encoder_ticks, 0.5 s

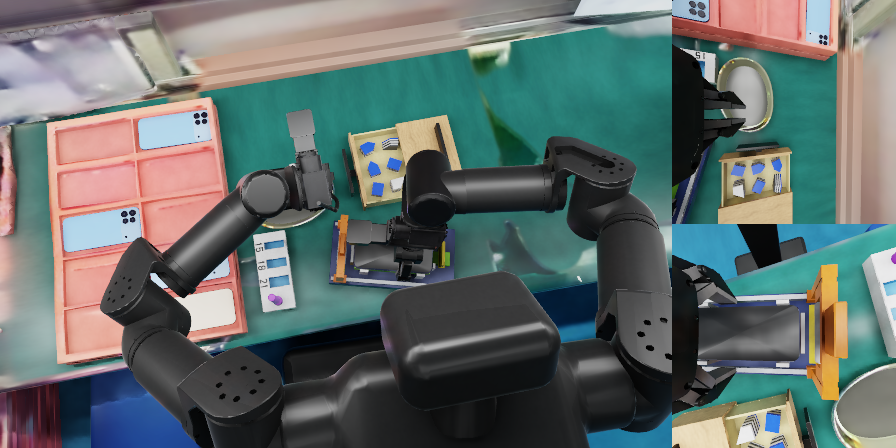R joints -63 -25 93 -104 -88 80 -29, 275 -57 49, 0 1 -100, 97 -22 0, 94. L joints -44 40 -62 -104 119 32 78, 442 121 131, 35 1 -94, 4 -100 0, 15. Camera 65 122 1175, 25 -4 -97, -14 -99 0
1327,1768,3105,868,1052,2955,1722,94,1545,2507,1348,866,3402,2411,2936,15

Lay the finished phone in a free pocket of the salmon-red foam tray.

1322,1774,3117,871,1045,2948,1713,66,1545,2507,1348,866,3402,2411,2936,14
